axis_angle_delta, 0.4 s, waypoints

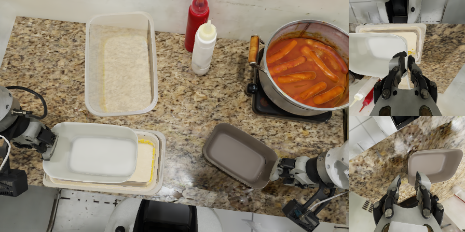R 284 -279 86, -14 33 -94, 42 87 24, 37. L 269 276 203, -25 -18 -95, -5 98 -17, 3. Camera 239 -9 771, 24 3 -97, 13 -99 0

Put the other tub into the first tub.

right position: 0.5 0.9 -3.8; rotation: -0.64 0.22 0.73 0.8; gripper: 3.8
left position: -0.4 -0.3 -4.8; rotation: -0.28 -0.04 0.96 1.0; gripper: 0.0
